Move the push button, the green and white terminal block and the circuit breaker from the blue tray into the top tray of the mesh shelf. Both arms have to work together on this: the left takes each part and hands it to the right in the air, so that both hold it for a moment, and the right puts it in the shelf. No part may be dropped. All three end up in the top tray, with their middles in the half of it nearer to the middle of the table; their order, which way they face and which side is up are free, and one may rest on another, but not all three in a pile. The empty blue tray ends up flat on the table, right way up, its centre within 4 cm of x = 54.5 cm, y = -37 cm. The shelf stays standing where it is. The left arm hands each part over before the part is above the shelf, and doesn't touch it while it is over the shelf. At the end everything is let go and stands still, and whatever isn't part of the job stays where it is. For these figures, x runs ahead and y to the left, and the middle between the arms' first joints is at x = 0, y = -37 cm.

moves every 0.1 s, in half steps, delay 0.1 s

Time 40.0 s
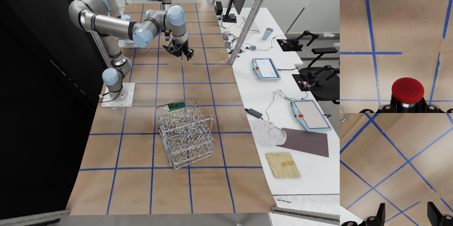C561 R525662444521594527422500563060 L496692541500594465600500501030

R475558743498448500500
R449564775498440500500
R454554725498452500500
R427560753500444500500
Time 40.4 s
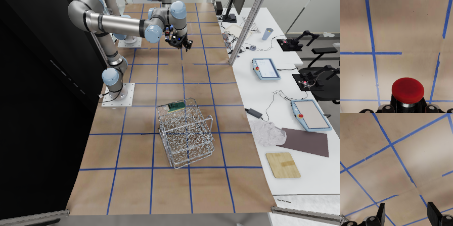C561 R523669473515594531410500544060 L496692541500594465600500501030

R401564766500442500500
R414552712500452500500
R392556718500450500500
R382554706500452500500
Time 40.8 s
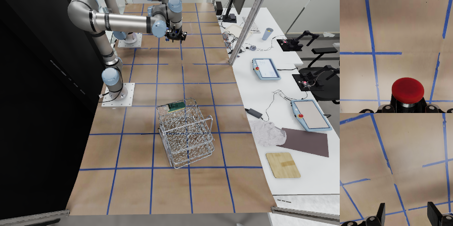C561 R513676502508594533403500523060 L496692541500594466600500501030

R380550690500454500500
R395542654500462500500
R426530603500474500500
R453518561500484500500
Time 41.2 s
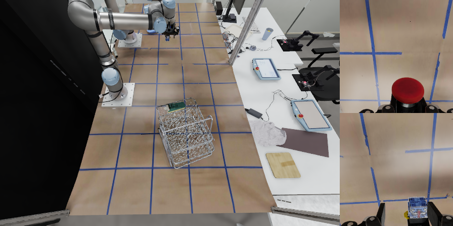C561 R500681525502594534400500504060 L496692541500594466600500501030

R475510530500492500500
R488506514
R494504506
R496504504
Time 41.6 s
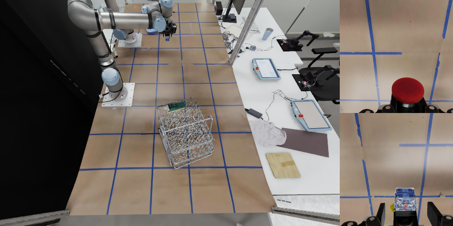C561 R496683530500594534400500499060 L496692541500594466600500501030

R498502502
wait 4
L498488488500498500490
L496476476500494500490
L496464476
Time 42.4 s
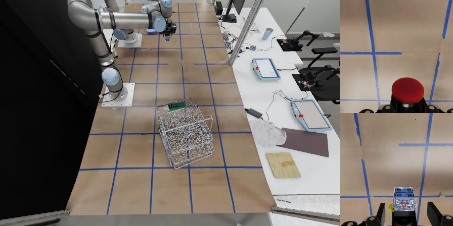C561 R496683531500594534400500499060 L496691541500594465600500501030

L496456480
L498456488
L498460494
L498466496
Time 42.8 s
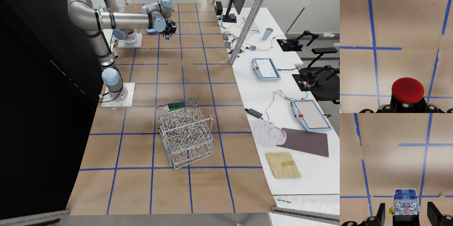C561 R496683531500594534400500499060 L495687538501594466600500503030

L498472498
L500480500
L500488500
L500492500
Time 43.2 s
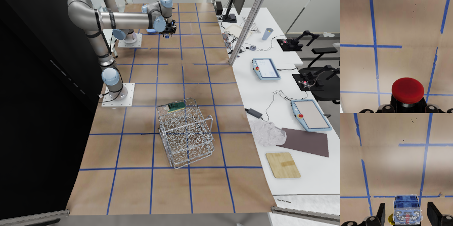C561 R496683531500594534400500499060 L495683538501594466600500503030

L500496500
hold
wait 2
R500500500500500500460
R500500500500500500460
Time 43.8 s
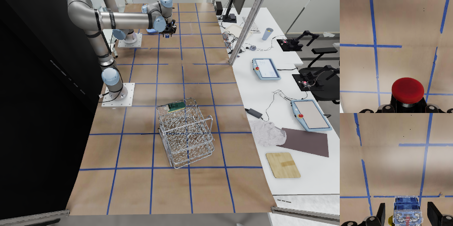C561 R496683531500594534400500499060 L495683538501594466600500503030

R500500500500500500460
hold
R500500500500500500460
R500500500500500500462
